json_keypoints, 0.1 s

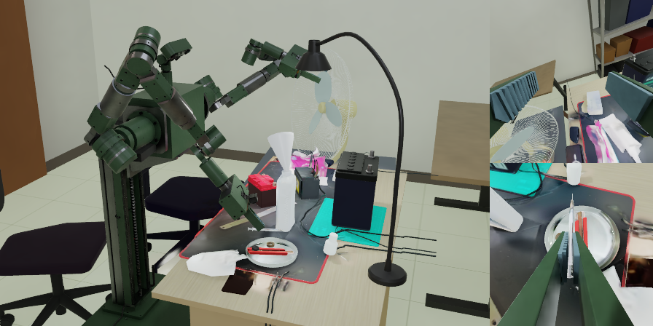R 447 -307 82, 59 18 -78, 29 -96 0, 5. L 463 377 409, 93 3 -37, -10 -94 -31, 86. Camera 905 -1674 802, -32 88 -34, 94 34 0
{"right": {"points": [375.8, -328.7, 175.9, 443.2, -294.6, 81.9, 450.6, -318.5, 81.8]}, "left": {"points": [351.7, 373.8, 454.0, 457.7, 326.9, 392.6, 468.2, 427.0, 425.8]}}

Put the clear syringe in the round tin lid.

{"right": {"points": [396.3, -373.3, 147.2, 465.1, -344.6, 52.6, 470.2, -364.0, 52.6]}}
